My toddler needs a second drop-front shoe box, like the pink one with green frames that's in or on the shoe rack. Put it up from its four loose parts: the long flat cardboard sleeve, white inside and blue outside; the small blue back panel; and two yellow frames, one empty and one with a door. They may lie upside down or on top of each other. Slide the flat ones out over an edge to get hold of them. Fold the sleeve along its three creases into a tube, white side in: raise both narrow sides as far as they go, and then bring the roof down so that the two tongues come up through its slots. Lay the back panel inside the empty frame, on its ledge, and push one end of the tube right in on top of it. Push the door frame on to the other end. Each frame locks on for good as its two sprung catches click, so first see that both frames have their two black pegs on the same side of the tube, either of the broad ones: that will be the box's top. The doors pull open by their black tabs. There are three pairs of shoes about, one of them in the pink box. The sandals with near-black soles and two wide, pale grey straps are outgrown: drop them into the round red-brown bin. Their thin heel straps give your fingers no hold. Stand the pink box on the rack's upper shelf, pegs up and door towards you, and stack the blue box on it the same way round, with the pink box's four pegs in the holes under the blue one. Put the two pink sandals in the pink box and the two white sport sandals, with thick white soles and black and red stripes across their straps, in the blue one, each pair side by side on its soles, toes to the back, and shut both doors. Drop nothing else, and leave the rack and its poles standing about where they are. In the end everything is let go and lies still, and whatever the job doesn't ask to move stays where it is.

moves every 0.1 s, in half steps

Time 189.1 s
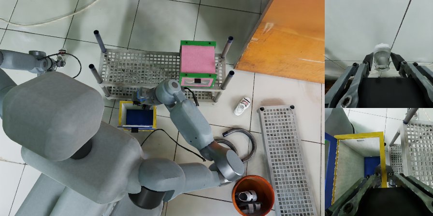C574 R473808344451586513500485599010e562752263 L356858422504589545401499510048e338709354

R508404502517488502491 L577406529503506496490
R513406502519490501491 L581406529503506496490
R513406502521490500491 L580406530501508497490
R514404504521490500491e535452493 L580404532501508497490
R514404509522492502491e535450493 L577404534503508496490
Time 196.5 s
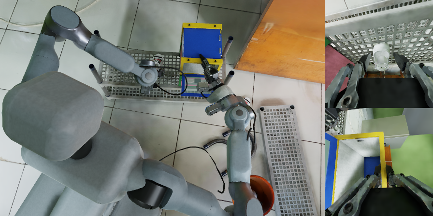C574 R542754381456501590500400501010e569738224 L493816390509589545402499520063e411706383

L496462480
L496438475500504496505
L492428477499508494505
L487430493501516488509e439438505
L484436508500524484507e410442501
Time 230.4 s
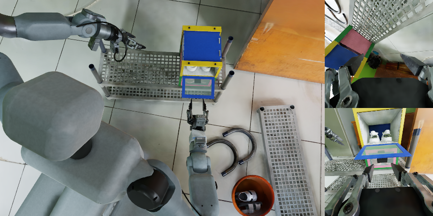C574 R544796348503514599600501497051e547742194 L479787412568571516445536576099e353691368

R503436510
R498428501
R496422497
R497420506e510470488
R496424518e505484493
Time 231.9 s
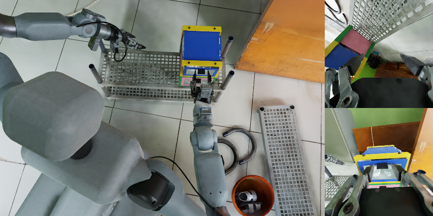C574 R544764369503514599600500497051e554744204 L479787412568571516445536576099e353691368

R501496511e493516508
R502494508
R503496505
hold
hold
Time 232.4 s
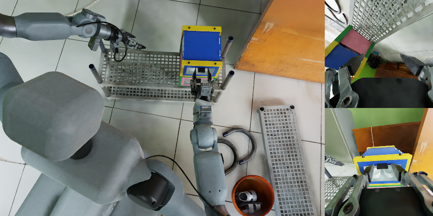C574 R545763370503513599600501497051e553745205 L479787412568571516445536576099e353691368

hold
R500500482
R500500466
R497508447500500500509
R497514438500500500509
R497532431497498499522
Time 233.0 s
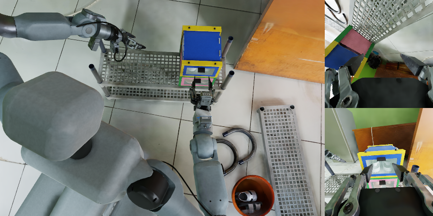C574 R545765359503513599600500497061e553737197 L479787412568571516445536576099e353691368

R496540429497498499517
R498540437498500501521e474470455
R499536446498500501513e470480461
R502524461500502500513
R501518472499502498507
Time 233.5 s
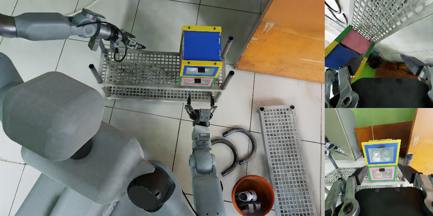C574 R544773346503513599600500497087e548730188 L479787412568571516445536576099e353691368

R500510487
R502504495
hold
hold
hold
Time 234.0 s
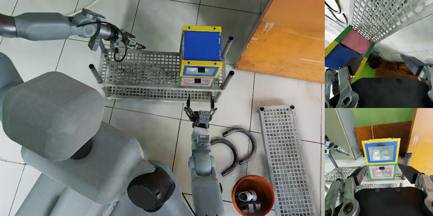C574 R544774345503514599600500497089e548729187 L479787412568571516445536576099e353691368

hold
hold
hold
hold
hold
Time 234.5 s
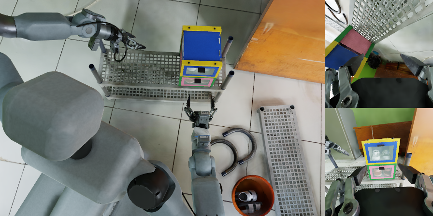C574 R544774345503514599600500497089e548729187 L479787412568571516445536576099e353691368

hold
hold
hold
hold
hold
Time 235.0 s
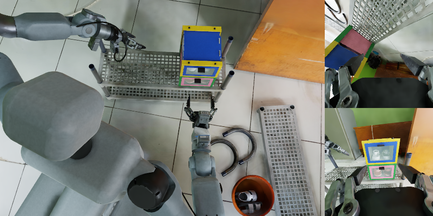C574 R544774345503514599600500497089e548729187 L479787412568571516445536576099e353691368

done
